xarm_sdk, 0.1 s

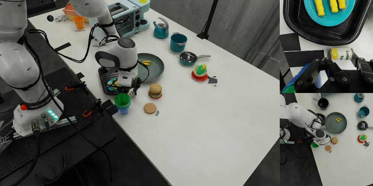R 381 -146 21, 1 -1 -100, 99 -10 1, 51. Camera 44 -638 791, 39 48 -78, 78 -63 0
arm.set_servo_cartesian([381.2, -145.8, 20.7, 179.4, 0.4, 84.3])
arm.set_gripper_position(494)

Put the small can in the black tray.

arm.set_servo_cartesian([385.7, -134.6, 59.4, 180.4, 0.0, 87.9])
arm.set_gripper_position(102)
